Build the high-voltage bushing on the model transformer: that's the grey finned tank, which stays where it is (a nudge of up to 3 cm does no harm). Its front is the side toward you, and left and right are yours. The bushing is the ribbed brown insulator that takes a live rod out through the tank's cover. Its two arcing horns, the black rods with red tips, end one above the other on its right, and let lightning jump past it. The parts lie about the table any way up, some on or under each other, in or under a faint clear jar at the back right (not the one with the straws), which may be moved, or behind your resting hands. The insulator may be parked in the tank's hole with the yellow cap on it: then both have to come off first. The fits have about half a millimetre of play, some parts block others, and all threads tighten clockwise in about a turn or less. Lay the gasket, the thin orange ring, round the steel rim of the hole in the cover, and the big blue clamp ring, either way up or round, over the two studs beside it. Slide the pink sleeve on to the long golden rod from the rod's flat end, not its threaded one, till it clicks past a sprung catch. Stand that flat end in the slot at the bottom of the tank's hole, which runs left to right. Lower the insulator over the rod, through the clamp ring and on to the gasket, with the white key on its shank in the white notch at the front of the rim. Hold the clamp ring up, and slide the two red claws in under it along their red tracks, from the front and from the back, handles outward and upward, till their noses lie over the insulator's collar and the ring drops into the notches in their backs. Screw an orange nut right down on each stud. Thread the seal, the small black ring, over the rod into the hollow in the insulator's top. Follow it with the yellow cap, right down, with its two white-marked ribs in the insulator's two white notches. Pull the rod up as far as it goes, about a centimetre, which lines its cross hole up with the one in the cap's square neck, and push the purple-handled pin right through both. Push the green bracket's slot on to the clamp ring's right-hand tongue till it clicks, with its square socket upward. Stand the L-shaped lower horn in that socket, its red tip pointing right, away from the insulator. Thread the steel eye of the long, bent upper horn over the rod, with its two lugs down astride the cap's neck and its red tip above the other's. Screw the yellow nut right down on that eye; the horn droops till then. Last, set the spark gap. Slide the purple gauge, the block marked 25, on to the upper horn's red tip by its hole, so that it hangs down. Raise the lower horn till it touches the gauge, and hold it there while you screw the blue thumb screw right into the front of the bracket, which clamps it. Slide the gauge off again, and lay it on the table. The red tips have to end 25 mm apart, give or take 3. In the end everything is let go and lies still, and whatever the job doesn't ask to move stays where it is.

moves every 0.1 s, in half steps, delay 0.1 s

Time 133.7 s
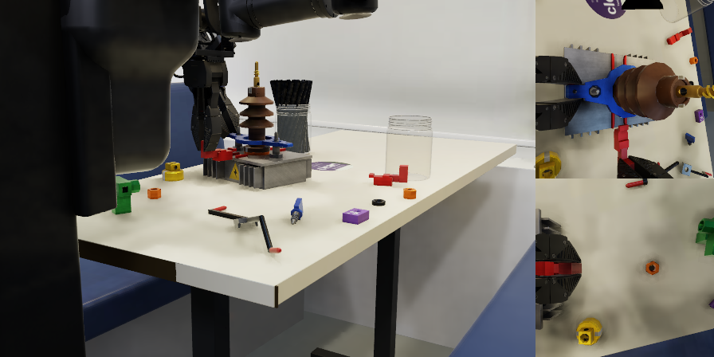C512 R471555578499600499433500575016e538476522 L480553620538582457426500433020e394494594

R502500503
hold
hold
hold
R502500503502498499490
R504500507501496497490
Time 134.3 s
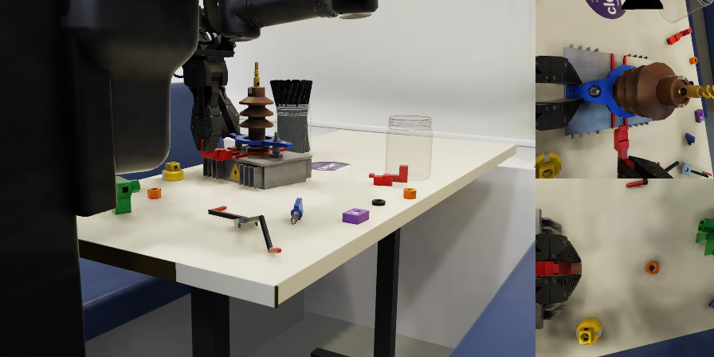C512 R471555578499600500433500575016e538476522 L480553620538582457426500433020e394494594

R506502506
R506500506
R508500509
R508500509
R512500511
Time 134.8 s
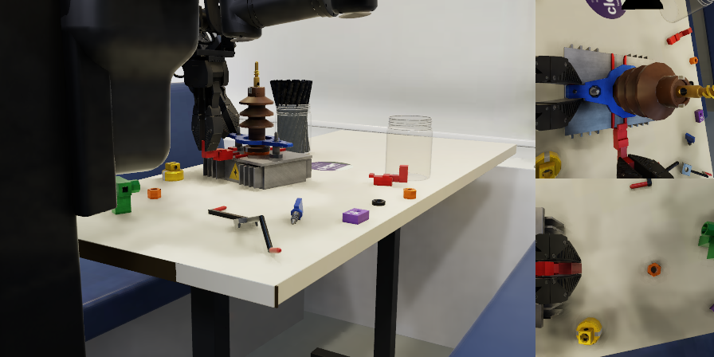C512 R471555579500600499431500573016e538476522 L480553620538582457426500433020e394494594

R514500514
R514500514
R518500517
R500500500500500500490
hold
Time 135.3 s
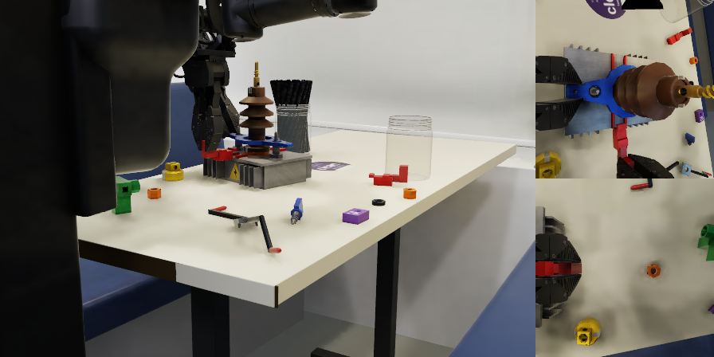C512 R471555579499600498430501572016e538476522 L480553620538582457426500433020e394494594

hold
hold
hold
R496498493502502499490
R487498485505506497490
R493498490
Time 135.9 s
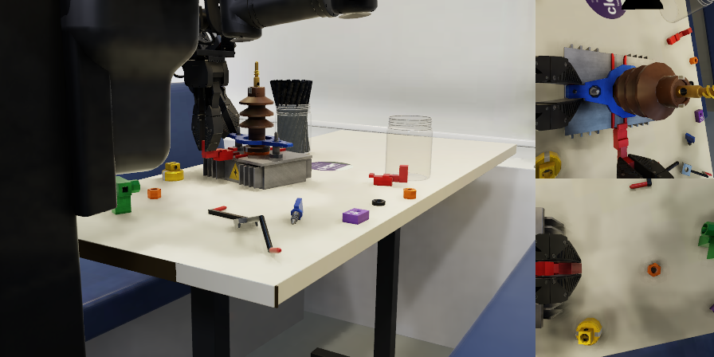C512 R471555579500600500432500573016e538476522 L480553620538582457426500433020e394494594

R498500497
R504500502
hold
hold
hold
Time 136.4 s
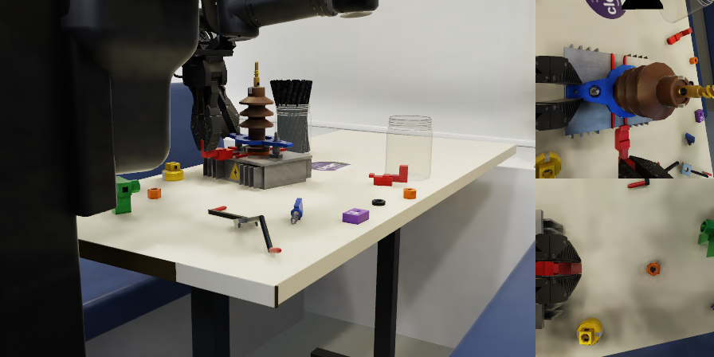C512 R471555578501600501433500574016e538475522 L480553620538582457426500433020e394494594

hold
R502500503
R504502507497498499490
R503500505
R504500507
R508502509
R508502509
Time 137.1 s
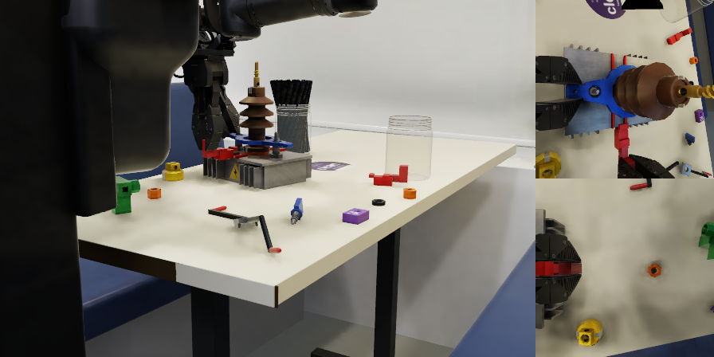C512 R472555579501600499431501573016e538475522 L480553620538582457426500433020e394494594

R511502512
R500500500500500500490
hold
hold
hold
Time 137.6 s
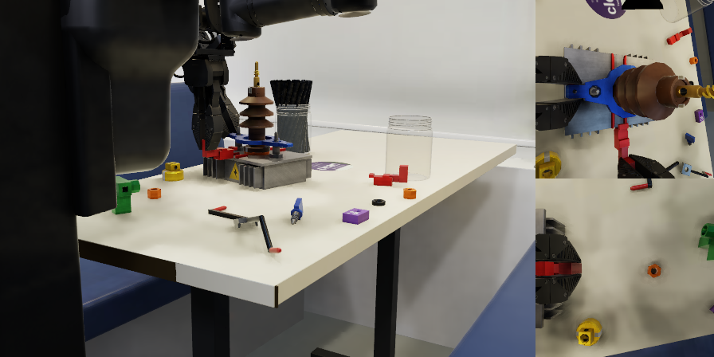C512 R472555579500600499431501572016e538475522 L480553620538582457426500433020e394494594

R493504493
R486506486503504501490
R491506489
R499502498
R504500502
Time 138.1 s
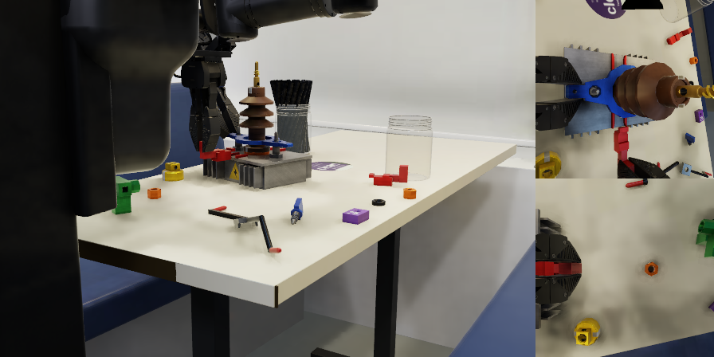C512 R470555578501600501433500574016e538476522 L480553620538582457426500433020e394494594

hold
hold
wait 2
R501500502
R504500507
R504500507
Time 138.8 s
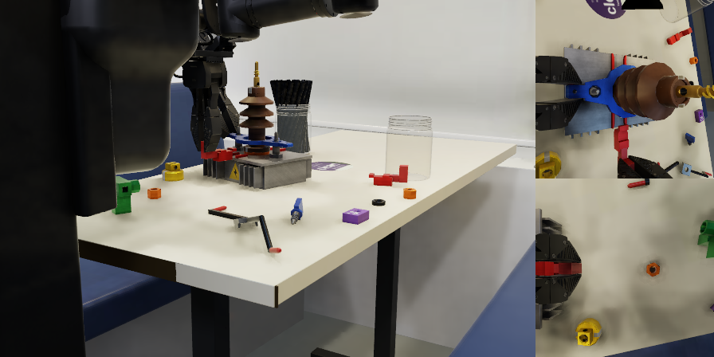C512 R471555578500600501432500574016e538476522 L480553620538582457426500433020e394494594

R506500506
R508500509
R508500509
R512500511
R514500514
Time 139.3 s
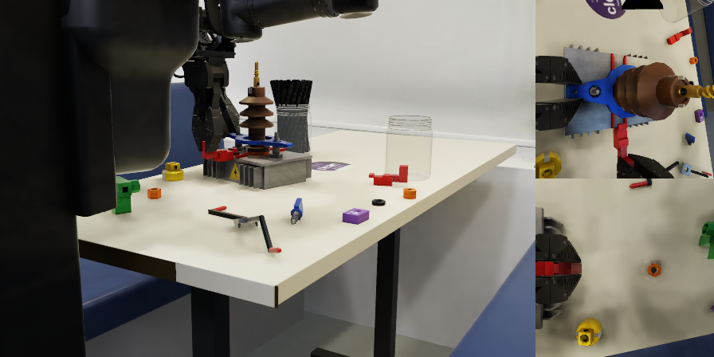C512 R472555579500600500431500573016e538476522 L480553620538582457426500433020e394494594

R514500514
R518500517
R521500520
R500500500500500500490
hold
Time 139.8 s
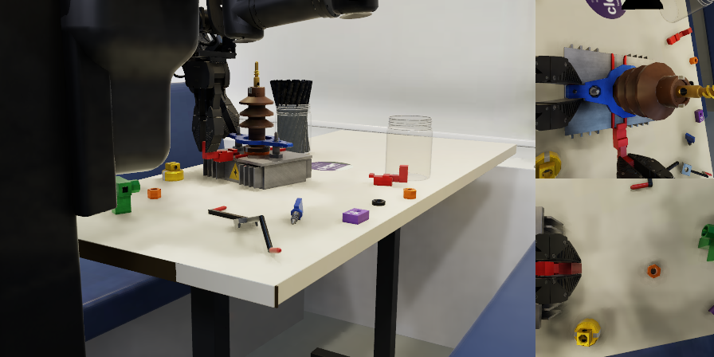C512 R472556579499600499430500572016e538476522 L480553620538582457426500433020e394494594

hold
hold
R493498497502502499490
R484496491504506495490
R489496495
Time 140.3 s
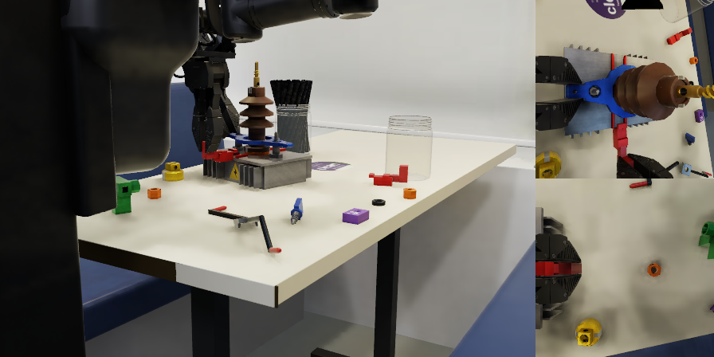C512 R471555579500600500432500574016e538476522 L480553620538582457426500433020e394494594

R496498498
hold
hold
hold
hold
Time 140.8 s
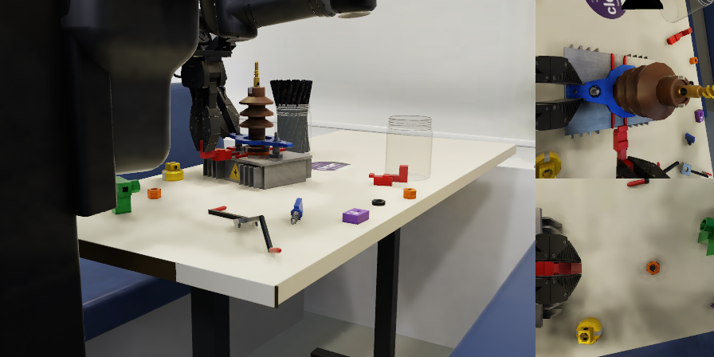C512 R471555578501600501433500574016e538476522 L480553620538582457426500433020e394494594

R502500503
R504502507498498501490
R504502507
R506500506
R508500509
R508500509
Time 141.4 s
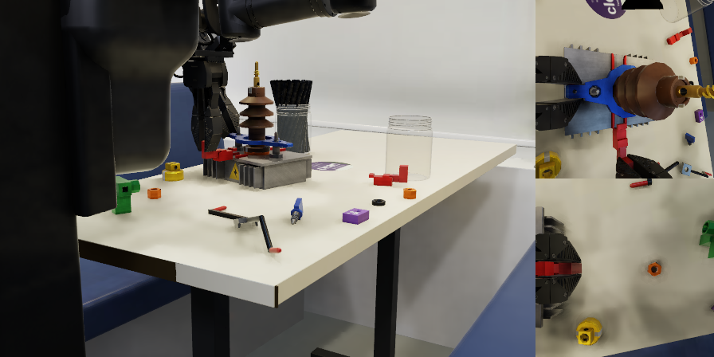C512 R471555579500600500431501573016e538476522 L480553620538582457426500433020e394494594

R511500512
R516500516
R516500516
R500500500500500500490
hold
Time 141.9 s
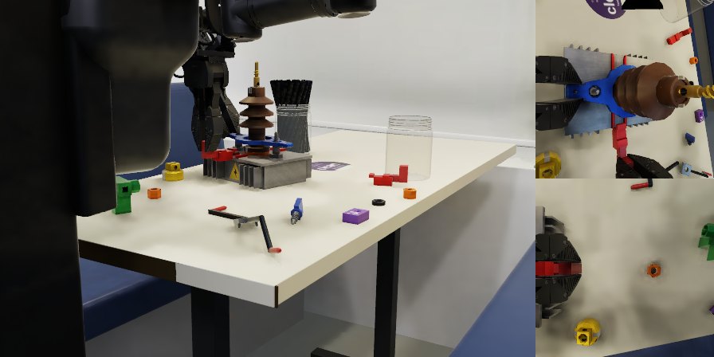C512 R471555579500600499430501572016e538476522 L480553620538582457426500433020e394494594

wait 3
R499498498
R494496494
R491492489499504503490
R487490487499506506490
R494494494
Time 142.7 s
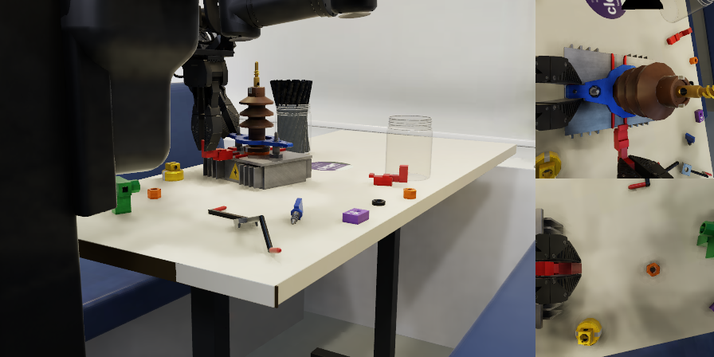C512 R471554578500600499433501574016e538476522 L480553620538582457426500433020e394494594

R499498503
hold
hold
R495500496
R495500496
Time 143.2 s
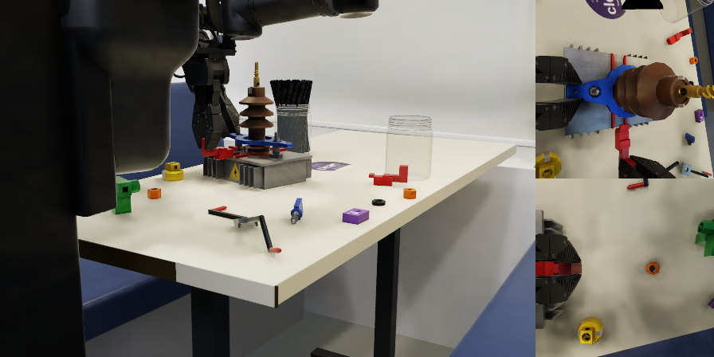C512 R471554579499600499433500574016e539476521 L480553620538582457426500433020e394494594

R496500498
R494500499
R494500499
R496500498
R496500498
R494500499
R494500499
R496500498
R496500498
R494500499
R494500499
R496500498
R496500498
R494500499
R494500499
R496500498
R496500498
R494500499
R494500499
R496500498
R496500498
R493500497498498501490
R492500498
R493500500
R494500499
R498500501
R502500503
